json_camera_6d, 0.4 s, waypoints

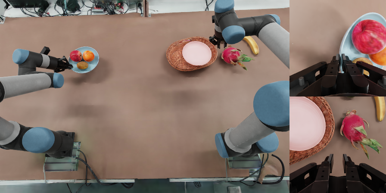R 435 -289 973, 36 34 87, 93 -7 -35, 20. L -476 -188 1093, 46 3 89, 69 -63 -34, 5. Camera 1053, -3 -36 -93
{"right": {"position": [0.435, -0.289, 0.973], "rotation": [0.058, -0.939, 0.340, 0.933, -0.071, -0.354], "gripper": 0.020}, "left": {"position": [-0.476, -0.188, 1.093], "rotation": [-0.553, -0.773, 0.311, 0.692, -0.634, -0.344], "gripper": 0.005}}

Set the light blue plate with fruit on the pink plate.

{"right": {"position": [0.435, -0.289, 0.973], "rotation": [0.057, -0.939, 0.340, 0.933, -0.071, -0.354], "gripper": 0.020}, "left": {"position": [-0.362, -0.298, 1.119], "rotation": [-0.502, -0.799, 0.332, 0.731, -0.597, -0.331], "gripper": 0.000}}
